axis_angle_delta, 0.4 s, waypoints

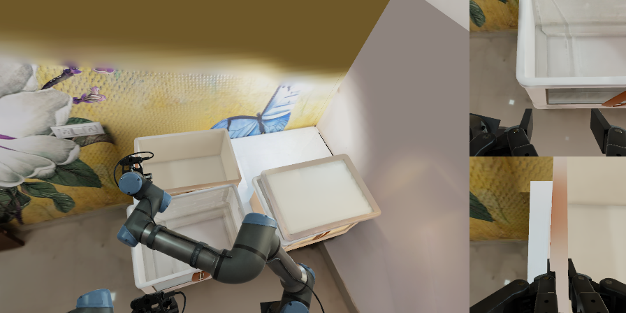R 607 255 274, 56 11 -82, 21 -98 1, 12. L 89 125 375, 53 11 -84, 21 -98 0, 58. Camera -12 3 1342, 56 -16 -81, -9 -99 13

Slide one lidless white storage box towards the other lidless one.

right position: -0.3 0.9 0.4; rotation: 0.66 -0.71 -0.23 0.4; gripper: 0.0
left position: 0.0 0.0 0.0; gripper: 5.8
